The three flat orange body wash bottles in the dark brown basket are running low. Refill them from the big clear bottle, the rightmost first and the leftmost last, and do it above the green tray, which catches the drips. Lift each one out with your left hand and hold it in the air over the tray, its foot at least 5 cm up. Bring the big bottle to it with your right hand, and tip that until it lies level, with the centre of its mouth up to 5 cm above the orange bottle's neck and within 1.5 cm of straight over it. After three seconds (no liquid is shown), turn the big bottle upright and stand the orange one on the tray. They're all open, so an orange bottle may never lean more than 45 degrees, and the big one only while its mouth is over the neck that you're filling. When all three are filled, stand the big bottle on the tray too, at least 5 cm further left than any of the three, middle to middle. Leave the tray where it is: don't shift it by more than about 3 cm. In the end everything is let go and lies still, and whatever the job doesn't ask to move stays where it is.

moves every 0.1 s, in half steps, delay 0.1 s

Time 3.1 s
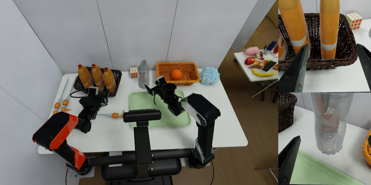C556 R512679396449515584585500552094 L441674379519516597598500481068

R447530581 L517528595
R445530581 L515530597
R452528573 L515534587
R467518550 L511524559
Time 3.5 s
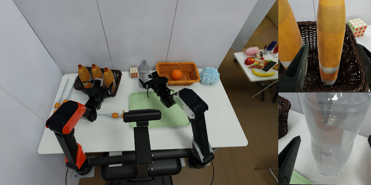C556 R504682409449516584585500552094 L445677394520516597598500480068

R478512531 L506518538
R491508514498498500460 L501510516498500500460
R496502506500498500460 L498502506500500500460
R500504500500500500460 L498502502498500500460
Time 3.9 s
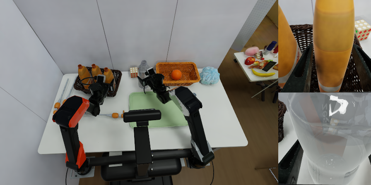C556 R500684414448517584585500552077 L446679401519517597598500480047

R500502500500500500460 L498502500498500500462
R500502500500500500460 L498502500500500500464
R500502500500500500460 L496502500500500500464
L498502500500500500464
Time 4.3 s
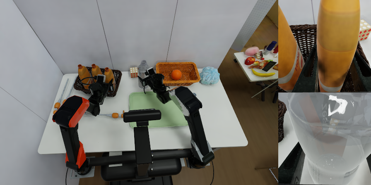C556 R500684414448516584585500552073 L446679401520517597598500480037

hold
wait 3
R500488500 L498484500
R500476500 L498466500
R500452500 L498434500
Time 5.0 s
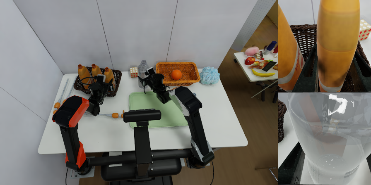C556 R500684415448517584585500552073 L446679401520518596598500480037

R500428500 L502400500
R500400500506500504490 L502366500510500497490
R500380502510500507490 L502352498512502497490
R500388500510500507490 L502372498510502497490
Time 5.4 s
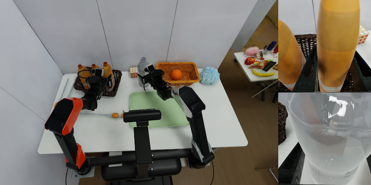C556 R500675414449522583585500552073 L446664402519522596598500480037

R500406500508500504490 L500394498510500497490
R500440500506500504490 L500436498508500498490
R500460500508500504490 L502466496
R500474498506500502490 L502482496
